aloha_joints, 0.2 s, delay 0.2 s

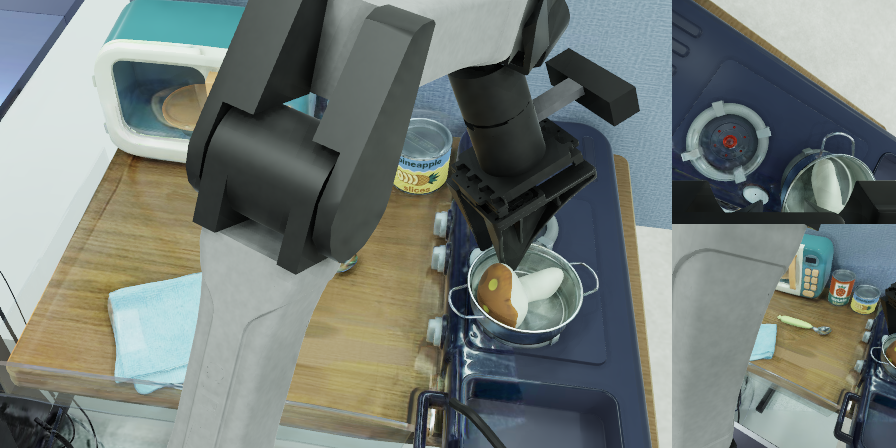R joints -23 117 96 -60 20 31, 344 -191 86, -1 -38 -93, -83 -52 22, 39. Camera -179 -133 658, 68 12 -73, 17 -99 0
[-0.409, 2.043, 1.681, -1.051, 0.358, 0.537, 0.53]

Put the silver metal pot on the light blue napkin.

[-0.410, 2.043, 1.681, -1.049, 0.357, 0.536, 0.00]
